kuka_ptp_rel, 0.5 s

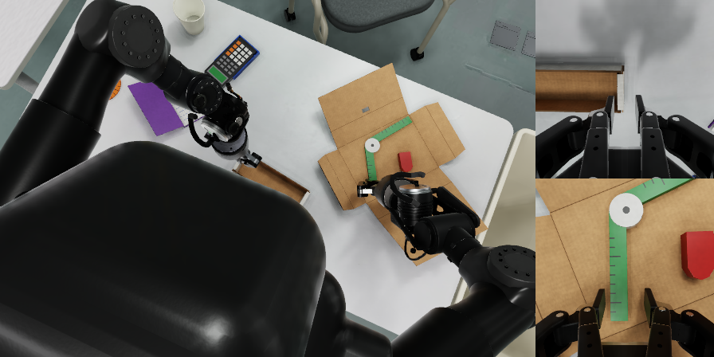R joints 51 -27 -10 68 94 -22 14, 349 -226 20, 27 15 -95, 50 -86 0, 44. L joints -92 -2 43 -87 5 -5 33, 250 105 71, -1 -3 -100, 10 99 -3, 25. Camera 89 -55 1047, 15 7 -99, 44 -90 0

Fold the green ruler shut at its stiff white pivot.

R: PTP_REL {A1 -0.26, A2 0.23, A3 -0.06, A4 -0.37, A5 -0.17, A6 0.20, A7 -0.17}
R: GRIP(43.9)
L: GRIP(26.2)
